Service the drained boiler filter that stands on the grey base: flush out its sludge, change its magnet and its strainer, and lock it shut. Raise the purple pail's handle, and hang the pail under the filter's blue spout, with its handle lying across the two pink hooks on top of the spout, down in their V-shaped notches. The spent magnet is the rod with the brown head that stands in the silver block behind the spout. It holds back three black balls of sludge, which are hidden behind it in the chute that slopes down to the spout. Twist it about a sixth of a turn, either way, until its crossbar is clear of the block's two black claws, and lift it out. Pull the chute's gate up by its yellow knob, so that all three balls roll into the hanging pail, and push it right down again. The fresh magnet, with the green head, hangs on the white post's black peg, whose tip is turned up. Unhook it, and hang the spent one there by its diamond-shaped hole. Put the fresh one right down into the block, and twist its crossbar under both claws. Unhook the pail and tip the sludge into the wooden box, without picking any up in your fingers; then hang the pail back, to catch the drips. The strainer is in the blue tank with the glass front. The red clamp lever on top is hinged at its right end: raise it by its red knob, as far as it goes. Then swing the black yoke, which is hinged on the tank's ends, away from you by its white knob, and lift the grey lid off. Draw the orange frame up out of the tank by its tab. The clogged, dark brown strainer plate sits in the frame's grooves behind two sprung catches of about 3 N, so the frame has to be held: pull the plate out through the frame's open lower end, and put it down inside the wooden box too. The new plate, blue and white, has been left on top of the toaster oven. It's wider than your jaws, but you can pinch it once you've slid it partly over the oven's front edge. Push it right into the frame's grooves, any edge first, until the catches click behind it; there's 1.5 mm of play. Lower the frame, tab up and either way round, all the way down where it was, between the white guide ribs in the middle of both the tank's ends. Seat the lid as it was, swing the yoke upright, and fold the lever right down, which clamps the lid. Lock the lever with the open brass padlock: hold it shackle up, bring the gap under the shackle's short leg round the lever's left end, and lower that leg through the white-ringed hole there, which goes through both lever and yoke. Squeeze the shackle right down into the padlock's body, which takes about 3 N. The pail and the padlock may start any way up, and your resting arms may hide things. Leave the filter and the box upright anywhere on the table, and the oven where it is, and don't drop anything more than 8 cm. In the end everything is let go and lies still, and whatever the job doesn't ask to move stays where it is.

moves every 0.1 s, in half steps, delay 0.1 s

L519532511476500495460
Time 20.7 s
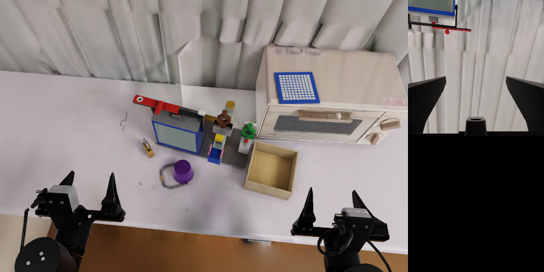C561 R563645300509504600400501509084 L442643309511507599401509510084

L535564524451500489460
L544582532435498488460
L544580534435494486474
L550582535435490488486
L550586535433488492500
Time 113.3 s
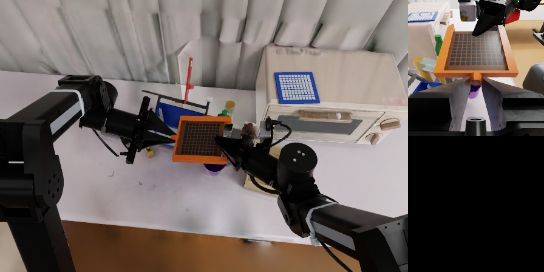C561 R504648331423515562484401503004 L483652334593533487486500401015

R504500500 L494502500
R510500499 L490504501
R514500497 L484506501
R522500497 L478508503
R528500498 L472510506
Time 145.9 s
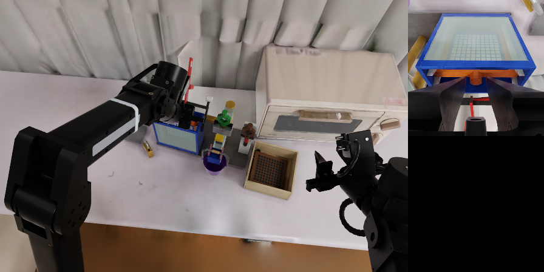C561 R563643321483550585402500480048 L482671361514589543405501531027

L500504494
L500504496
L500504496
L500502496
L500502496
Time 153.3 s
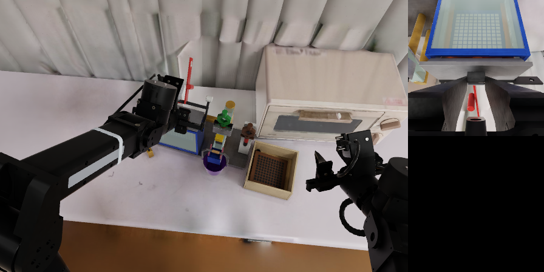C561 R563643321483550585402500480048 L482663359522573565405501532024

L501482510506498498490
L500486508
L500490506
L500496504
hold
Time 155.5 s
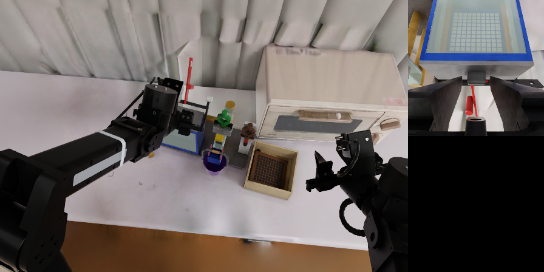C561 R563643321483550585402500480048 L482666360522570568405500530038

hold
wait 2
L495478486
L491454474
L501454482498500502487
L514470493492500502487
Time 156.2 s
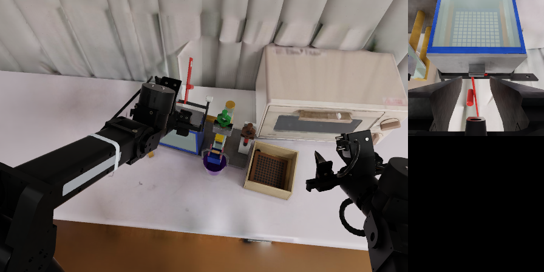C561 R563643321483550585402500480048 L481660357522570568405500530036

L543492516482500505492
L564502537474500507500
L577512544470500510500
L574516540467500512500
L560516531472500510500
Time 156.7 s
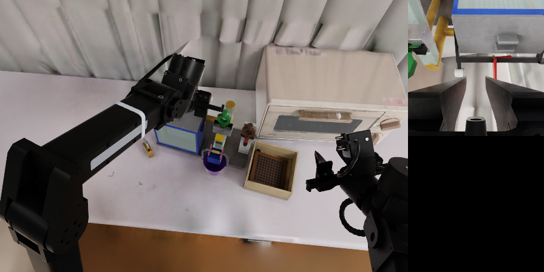C561 R563643321483550585402500480048 L497657367519581556405501531026

L543516520476500509500
L518514507484498507500
L504512498492498504500
L496508496
L498504500
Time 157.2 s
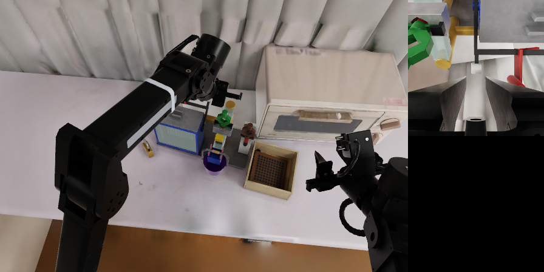C561 R563643321483550585402500480048 L503658369516587547405500530026

L500506500
L500506500
L500504500
L500504500
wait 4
L502510504
L502518508
L502528508
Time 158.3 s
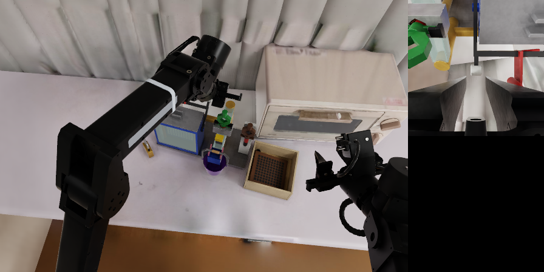C561 R563643321483550585402500480048 L503660370515587547405500530026

L500532504
L498520504
L498506504
L498496506
L498496504
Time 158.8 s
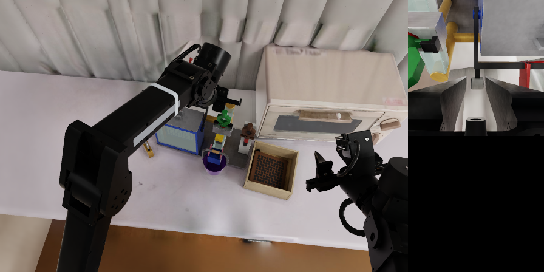C561 R563643321483550585402500480048 L503665370515587547405500530026

L498496504500502498474
L498496504500502498474
L500498502500502498485
L500496502500500498485
L500496502500500498485
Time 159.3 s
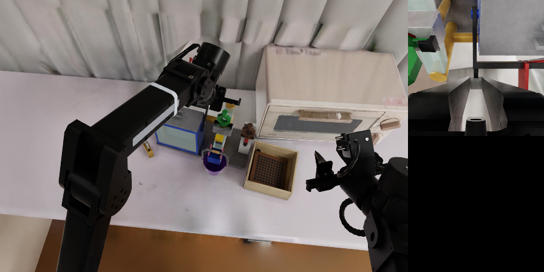C561 R563643321483550585402500480048 L503665370515587547405500531016

L495480486510500495490
L490464472522500493490
L486458459528500490490
L486464457528500490490
L486474457528500490490
L485480455526500491490
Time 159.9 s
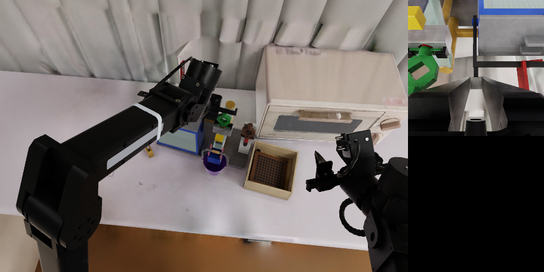C561 R563643321483550585402500480048 L500658362520577561405501531016

L486486459524500493490
L488492463520500493490
L493494480514500495490
L498494494506500498490
L498496494
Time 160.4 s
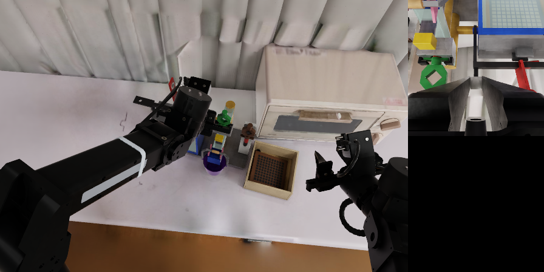C561 R563643321483550585402500480048 L498657355524566572405501531016

L500496494
L498496494500500500515
L498496494500500500515
L500496494500500500513
L502504498
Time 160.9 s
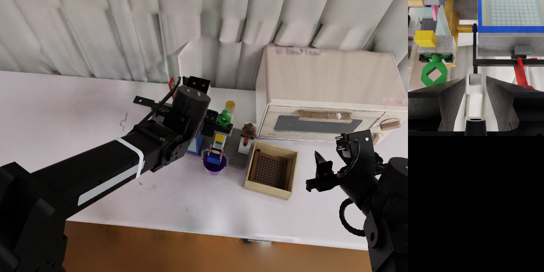C561 R563643321483550585402500480048 L498655354524565572405501531029

L502506498
L500504500
hold
hold
hold
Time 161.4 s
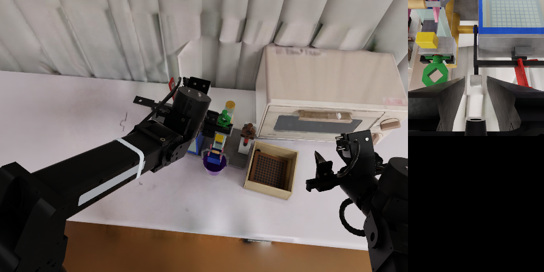C561 R563643321483550585402500480048 L498656354524566572405501531030

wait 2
L493486480
L486472459
L477470451504502498505
L470480456506504498505
L460472462518508499500
L456450468528512498500
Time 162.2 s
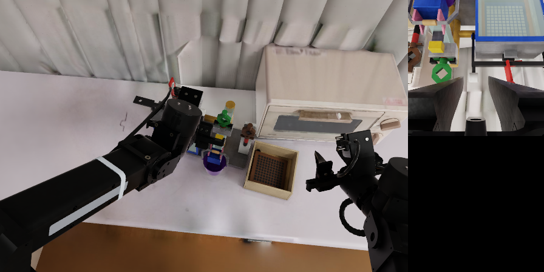C561 R563643321483550585402500480048 L492652343526563573406500533034

L460446496534508496500
L465458518532504494500
L468496538525496489500
L471516550519490483500
L484512535511494487500
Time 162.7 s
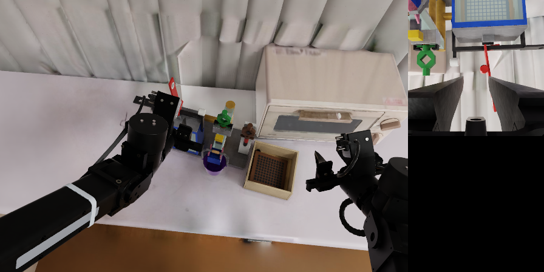C561 R563643321483550585402500480048 L483648346528547584406497533034

L497494516508498492500
L504486504506502496500
L502492502
hold
L500496500
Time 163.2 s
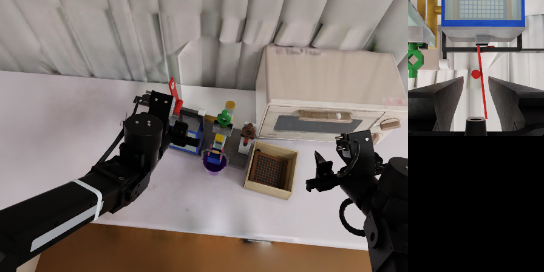C561 R563643321483550585402500480048 L482649349528543586405500531034

hold
hold
hold
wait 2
L507510522
L514520541
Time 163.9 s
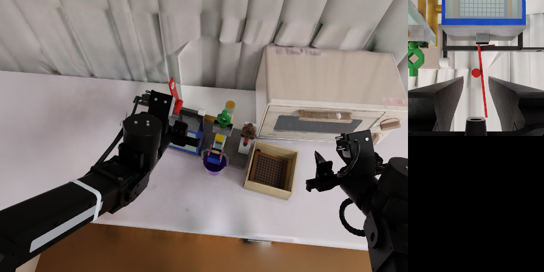C561 R563643321483550585402500480048 L482649349528542586405500531034

L512516531
L505504514
L502496504
hold
L500500502500500500466
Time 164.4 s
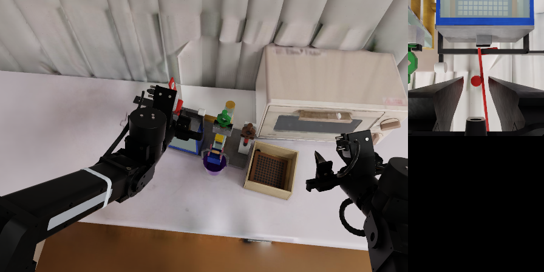C561 R563643321483550585402500480048 L483651354528542586405500531034

L500500502500500500466
L500500502500500500479
L500500500500500500487
L500500500500500500487
L500500500500500500487
L486498503
L470494506
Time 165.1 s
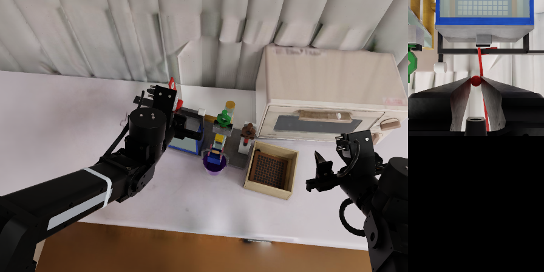C561 R563643321483550585402500480048 L483651354528542586405501531014

L459500510
L459506510
L462514508
L464520508
L468526506
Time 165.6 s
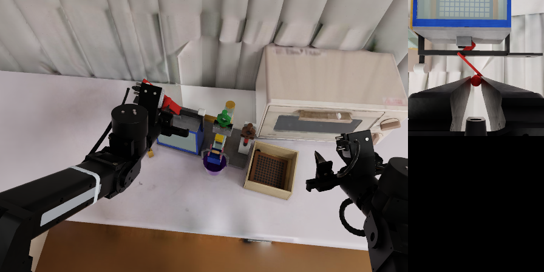C561 R563643321483550585402500480048 L475652357529542586405501531014

L474530505
L480532503
L486532501
L492520498
L496510496
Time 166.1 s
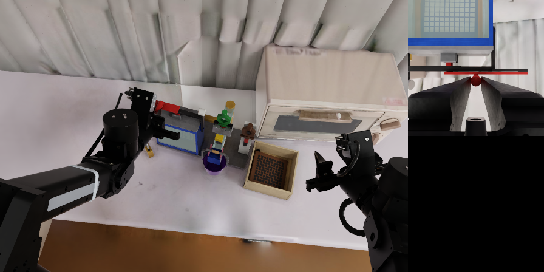C561 R563643321483550585402500480048 L470658358529541587405500531014

L496510496
L496510496
L496510496496500500521
L496510496496500500521
L498510496496498502518
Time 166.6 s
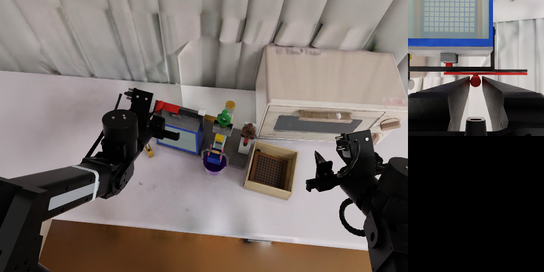C561 R563643321483550585402500480048 L470658358529541586405501531024

hold
hold
hold
hold
hold
hold
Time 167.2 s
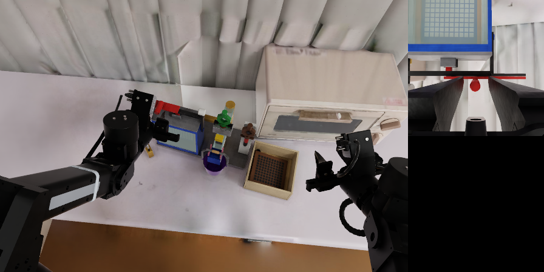C561 R563643321483550585402500480048 L470659358528543586405500531034

hold
hold
L493488480502502498524
L486480461500502498524
L480504465496512502514
L479536479492524508500
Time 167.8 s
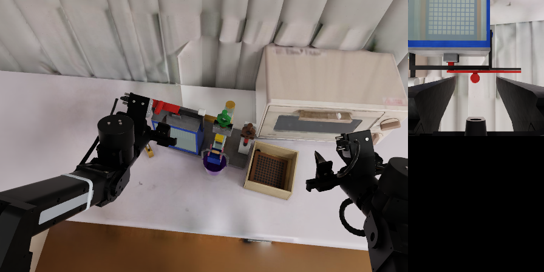C561 R563643321483550585402500480048 L468657353530542586405501532057

L469576484489544513500
L465594482487558515500
L465602480492564508500
L469600480498564500500
L469598480509560489500
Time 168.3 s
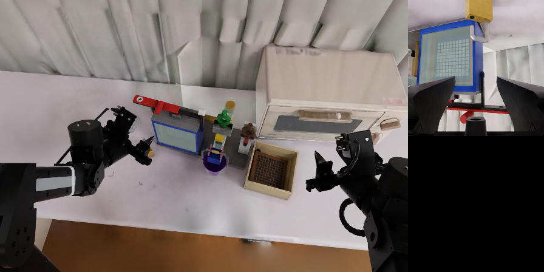C561 R563643321483550585402500480048 L458679350555552565424500565057

L467594480517556481500
L471582480521548477500
L475568481521542475500
L491536484515528483500
L501512484506514492500
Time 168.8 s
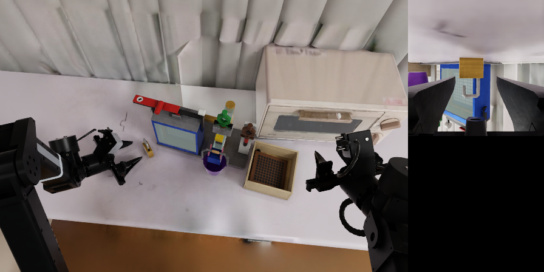C561 R563643321483550585402500480048 L450698347580536548448501585057

L507496490504506496500
L506498492
L506498494
L506498494
L504500494
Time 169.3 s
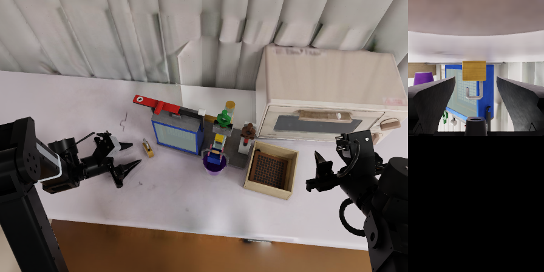C561 R563643321483550585402500480048 L450697347581535547450500586057

L502502496
hold
hold
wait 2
L512504507
L523510513
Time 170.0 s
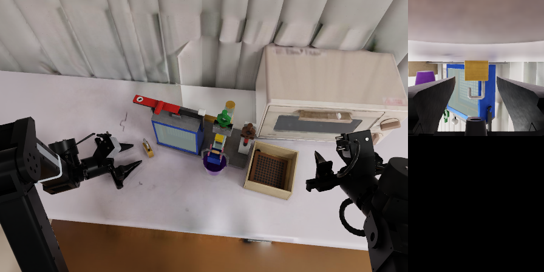C561 R563643321483550585402500480048 L451698347582534547450501587057

L531512518
L527514521
L525514523
L525516523
L515510515
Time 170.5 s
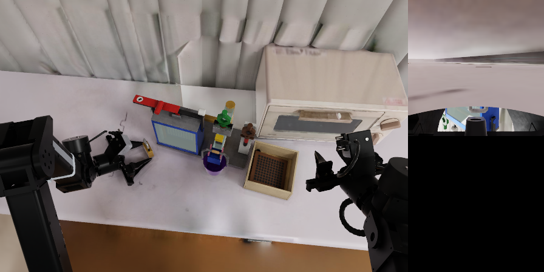C561 R563643321483550585402500480048 L459701350582533546451501587057

L504504508
L496502504
L496502504
L496502504498498502460
L496502504498498502460
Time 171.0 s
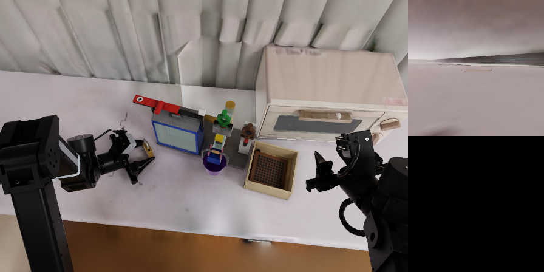C561 R563643321483550585402500480048 L460701351582534546451501587045

L496502502498500500460
L498502500500500500462
L498502500500500500462
L498502500500500500462
L498474500
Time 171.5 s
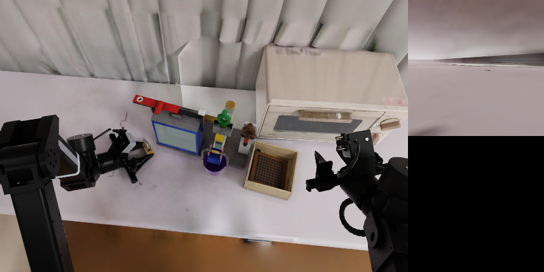C561 R563643321483550585402500480048 L459701351582534546451501587039

L500446500
L497438514
L491450527
L479454547500506500490
L468446568500508500490
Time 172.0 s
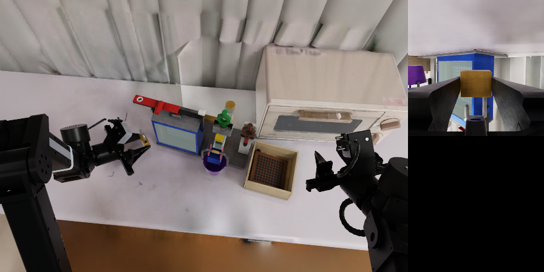C561 R563643321483550585402500480048 L457692355581535546450501587040

L462430574500508498490
L463424564500510496490
L467420550498510496490
L468418542498510496490
L485438523498508494490
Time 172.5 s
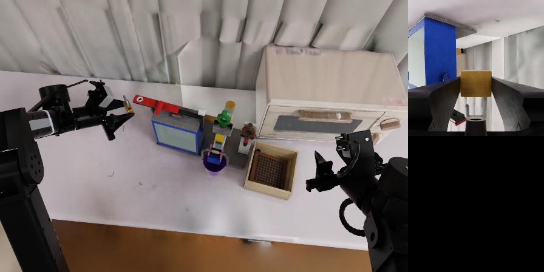C561 R563643321483550585402500480048 L447675373582536544453499588040

L500454508498506494490
L526476491498504494490
L543480486502504496490
L536484492504504496490
L516486501
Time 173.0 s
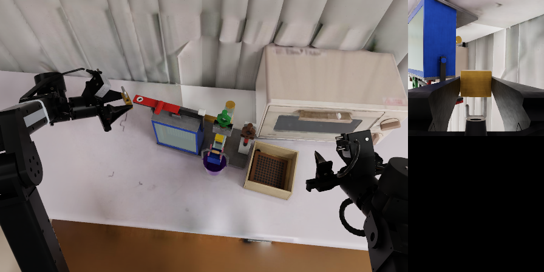C561 R563643321483550585402500480048 L449669373584536541456502590040

L500488504
L502488502
L502488502
L502488502
L502490502
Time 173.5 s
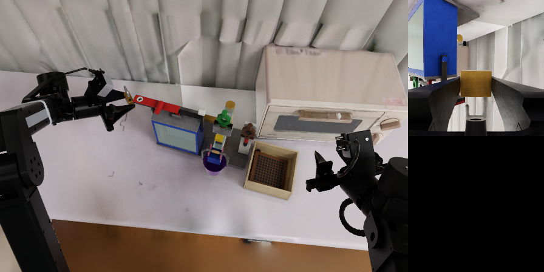C561 R563643321483550585402500480048 L450669373584535541456502590040

L502492502
L502494502
L502496500
hold
hold
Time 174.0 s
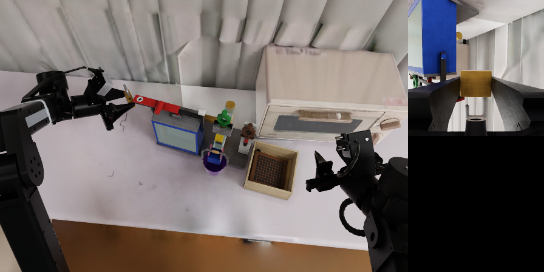C561 R563643321483550585402500480048 L450668373585534541456501590040

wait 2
L506500500
L510498497
L514498495
L512498495
L510500497
